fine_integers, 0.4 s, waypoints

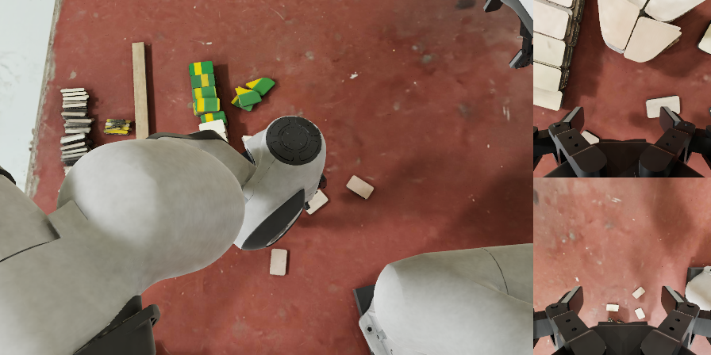R 323 -427 357, -2 0 -100, -100 -1 2, 85. L 229 -109 53, 0 -1 -100, 30 -96 1, 85. Camera 6 -21 966, 30 -7 -95, -23 -97 0
32261,-42682,35661,22134,-22011,-233,8496,22910,-10929,5275,31003,4687,-8,8473

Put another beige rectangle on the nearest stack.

32267,-42688,35662,22150,-21983,-251,8493,23672,-16505,2913,30701,6980,9,8381
